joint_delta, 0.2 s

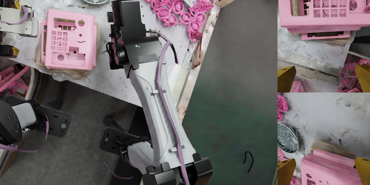R joints 31 90 69 -50 2 95, 297 18 123, 29 14 -95, -85 -43 -32, 94. L joints 40 89 68 -76 19 113, 213 271 117, 10 -34 -94, -95 -31 1, 94. Camera 121 59 764, 8 -23 -97, 33 -91 25

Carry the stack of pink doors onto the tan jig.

done
